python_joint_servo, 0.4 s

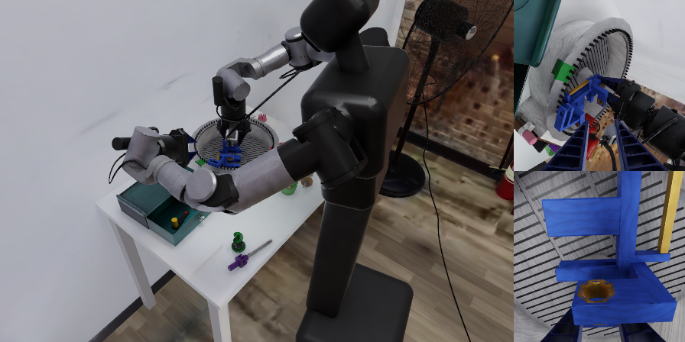R joints -77 -39 74 -80 -74 78 -143, 423 -121 89, 1 0 -100, 92 39 1, 33. L joints -55 42 -28 -59 107 78 61, 463 69 206, 4 -82 -57, 34 -53 78, 31. Camera -151 858 1044, 31 -65 -70, -90 -44 1
right.servo_j([-1.350, -0.678, 1.283, -1.390, -1.287, 1.370, -2.500])
right.gripper.move(0.033)
left.servo_j([-0.954, 0.729, -0.482, -1.029, 1.876, 1.359, 1.063])
left.gripper.move(0.031)

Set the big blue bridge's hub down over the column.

right.servo_j([-1.365, -0.672, 1.334, -1.372, -1.308, 1.329, -2.498])
right.gripper.move(0.000)
left.gripper.move(0.030)
